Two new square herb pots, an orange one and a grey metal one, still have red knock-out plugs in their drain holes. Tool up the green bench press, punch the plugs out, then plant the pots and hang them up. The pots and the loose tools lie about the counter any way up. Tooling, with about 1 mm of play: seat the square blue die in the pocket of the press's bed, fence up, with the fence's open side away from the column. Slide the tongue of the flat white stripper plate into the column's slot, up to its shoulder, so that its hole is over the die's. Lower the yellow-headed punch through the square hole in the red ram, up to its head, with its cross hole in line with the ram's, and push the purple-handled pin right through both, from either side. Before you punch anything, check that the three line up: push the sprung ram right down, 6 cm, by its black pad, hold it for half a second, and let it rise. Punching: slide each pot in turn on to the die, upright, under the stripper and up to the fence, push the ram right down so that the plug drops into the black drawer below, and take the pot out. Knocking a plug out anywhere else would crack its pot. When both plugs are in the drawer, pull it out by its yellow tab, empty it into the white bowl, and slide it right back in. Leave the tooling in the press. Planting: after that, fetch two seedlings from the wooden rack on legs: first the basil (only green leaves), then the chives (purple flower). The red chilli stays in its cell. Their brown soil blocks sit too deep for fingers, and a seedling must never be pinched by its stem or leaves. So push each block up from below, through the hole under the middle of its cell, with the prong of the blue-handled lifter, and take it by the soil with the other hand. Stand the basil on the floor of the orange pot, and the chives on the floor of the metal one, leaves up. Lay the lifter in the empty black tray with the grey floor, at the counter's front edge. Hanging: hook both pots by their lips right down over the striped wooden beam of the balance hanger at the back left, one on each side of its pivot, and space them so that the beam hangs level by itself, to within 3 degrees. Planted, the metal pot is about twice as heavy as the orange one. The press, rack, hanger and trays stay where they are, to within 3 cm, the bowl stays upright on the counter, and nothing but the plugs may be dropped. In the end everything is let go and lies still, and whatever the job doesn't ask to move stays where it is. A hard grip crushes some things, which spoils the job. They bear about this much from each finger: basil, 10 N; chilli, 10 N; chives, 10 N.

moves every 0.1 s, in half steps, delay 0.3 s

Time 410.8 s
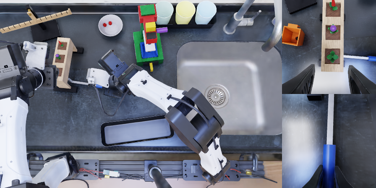C576 R463717314453588508512498599016 L425680316505586551600499491047

R495504507502504493490
R498504507502502493490
R497504508502502493490
R497506508502502493490
R497506505502502493490
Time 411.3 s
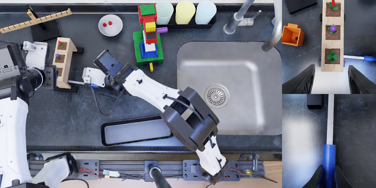C576 R460717314453588507512498599016 L425680316505586551600499491047

R503508503502502493490
R507508502502504493490
R511508504502504493490
R511508504503504492490
R511508504503502492490
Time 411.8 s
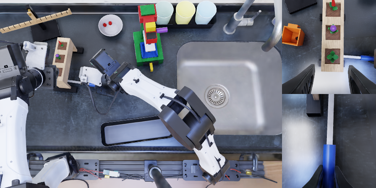C576 R457716315452588507512498599016 L425680316505586551600499491047

R511508504503502492490
R511506504502502493490
R508506503
R505504503
hold
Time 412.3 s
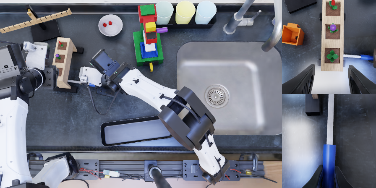C576 R458716315454588508513497599016 L425680316505586550600499491047

hold
hold
hold
hold
hold
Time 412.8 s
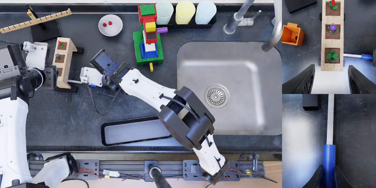C576 R459717315456589509513497599016 L425680316505586550600499491047

hold
R497498500
R496496501
R497498500
hold
R500500497501502502490
R502500499501502504490
hold
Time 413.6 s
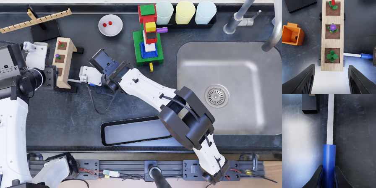C576 R458717316455589509513496599016 L425680316505586550600499491047

R502500499
R502498499
R502496499
R500492500
R497486503
R495482504502502506490
R495482504502502506490
R497480503502502506490
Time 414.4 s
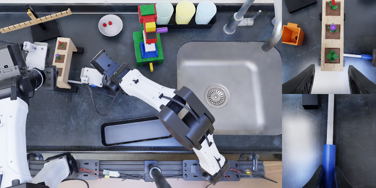C576 R459718315456589509513497599016 L425680316505586550600499491047

R497480503
R497480503
R497476503
R497476503
R497476503
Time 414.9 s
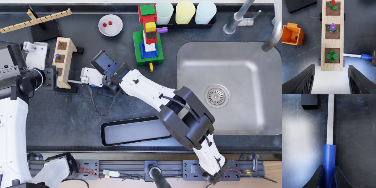C576 R459718315456589509514497599016 L425680316505586550600499491047

R497480503
R498488501
R500496500
R500496500
R500496500
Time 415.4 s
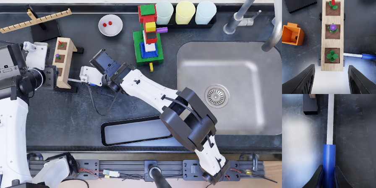C576 R459715316454588511514496599016 L425680316505586550600499491047

R500494500
R500494500
R500492500
R499492498
R499490498
R500490500
R500490500
R502490499
R500490497
R500490497
R502490499
R502490499
R502490499
R502490499
R499490498
R497490500
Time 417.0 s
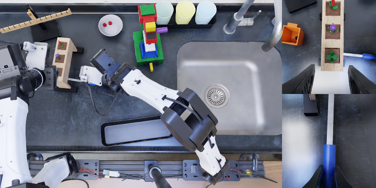C576 R459715316454588511515495599016 L425680316505586550600499491047

R496492501
R495492504
R497496503
hold
hold
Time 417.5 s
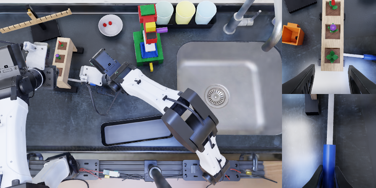C576 R459713315454588510515496599016 L425680316505586550600499491047

hold
R502496496497498500490
R505490493496498498490
R503486495
R503482497
R500482500501498502490
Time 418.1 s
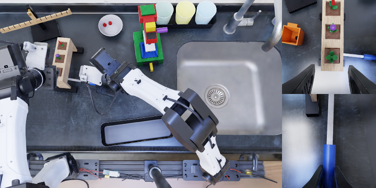C576 R459713315454588510514496599016 L425680316505586550600499491047

R501484502
R500490500
hold
hold
hold
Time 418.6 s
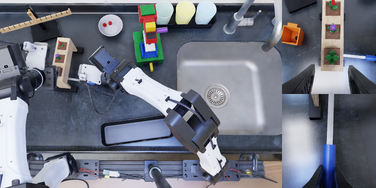C576 R459710315454588509514497599016 L425680316505586550600499491047

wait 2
L501508513506498498500
L500516524510494494500
L504526526510496494500
L506538522506498492500
L507534518505500493500
L509530516503500495500
L509526516503500495500
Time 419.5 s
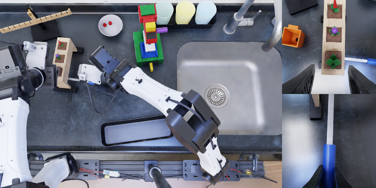C576 R459709315454588509514497599016 L424681318505585552600499493047

L510528515
L510526512
L509526511502502496500
L509526511
L512528511500502497500
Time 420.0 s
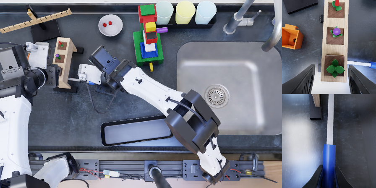C576 R459709315454588509513497599016 L424685319505585552600498493047

L512524508
L512518508
L512514505
L512514505
L512514505
